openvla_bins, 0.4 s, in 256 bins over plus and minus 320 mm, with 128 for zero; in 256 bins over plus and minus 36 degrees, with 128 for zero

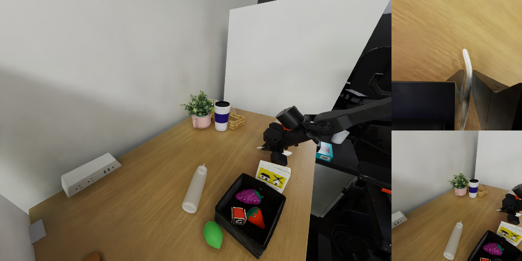R 316 82 624, -37 41 83, 24 -82 51, 5. Camera 652, -4 -85 -53

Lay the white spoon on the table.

128 128 128 128 127 130 100
